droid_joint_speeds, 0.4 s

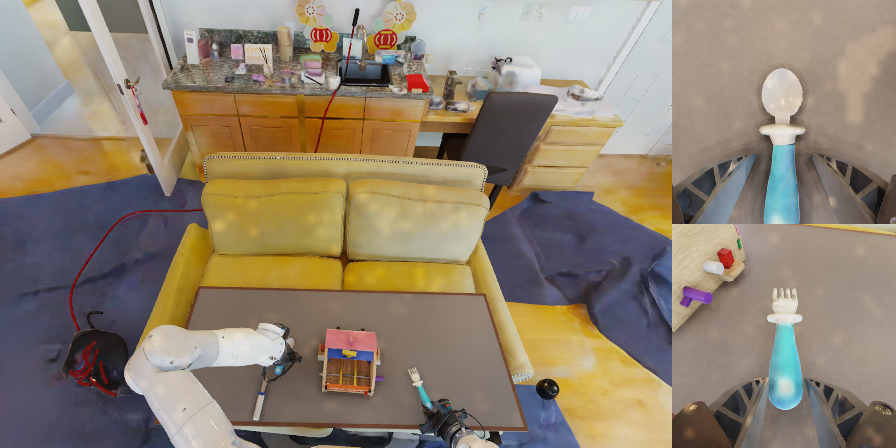R joints -14 18 -48 -134 57 -1 -19, 267 -260 256, 66 23 -72, 33 -94 0, 27. L joints -18 -43 59 -107 -130 18 28, 409 222 222, 26 -5 -96, -24 -97 -1, 46. Camera -59 54 1451, 67 1 -74, 5 -100 3

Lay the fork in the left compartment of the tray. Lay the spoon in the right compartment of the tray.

[0.00, 0.44, 0.49, -0.13, 0.23, 0.46, 0.45, 1.00, -0.06, 0.32, 0.19, -0.37, 0.44, -0.42, 0.09, 0.42]
